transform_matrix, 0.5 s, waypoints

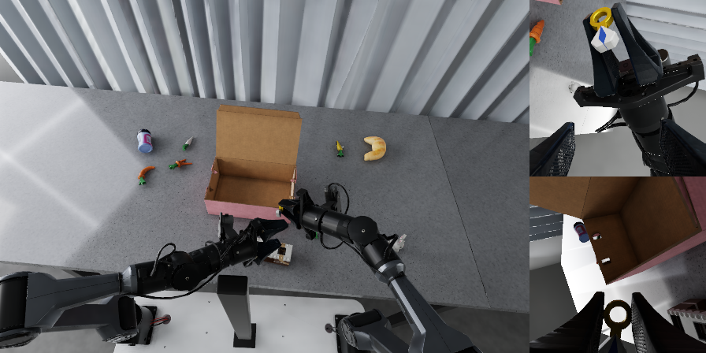R 259 -92 165, 53 71 -47, -41 -27 -87, 20. L 165 -70 205, 47 -85 -25, 28 -13 95, 63. Camera -100 -31 834, 56 -1 -83, 3 -100 3
right matrix: 0.743 -0.407 0.531 0.259 -0.653 -0.269 0.708 -0.092 -0.145 -0.873 -0.466 0.165; gripper: 0.020
left matrix: 0.840 0.277 0.467 0.165 0.515 -0.133 -0.847 -0.070 -0.172 0.952 -0.254 0.205; gripper: 0.063

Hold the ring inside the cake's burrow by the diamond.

right matrix: 0.746 -0.414 0.522 0.259 -0.648 -0.267 0.714 -0.091 -0.156 -0.870 -0.467 0.163; gripper: 0.000
left matrix: 0.512 0.515 0.687 0.205 0.677 0.250 -0.692 -0.043 -0.528 0.820 -0.221 0.181; gripper: 0.064
